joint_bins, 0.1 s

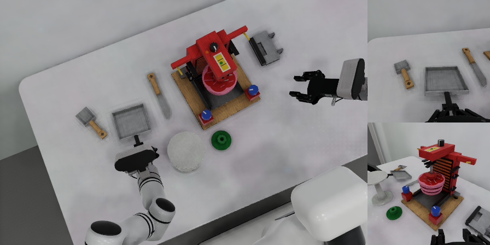R joints 23 56 -161 -98 62 -12 2, 354 -195 131, 54 54 -64, 71 -71 0, 39. L joints -48 -76 7 -92 16 43 48, 408 256 44, 65 -9 -76, -14 -99 -1, 12. Camera 124 261 1420, 21 -10 -97, -44 -90 0

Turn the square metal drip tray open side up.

128 128 128 128 128 128 128 161 118 127 134 132 112 118 131 32
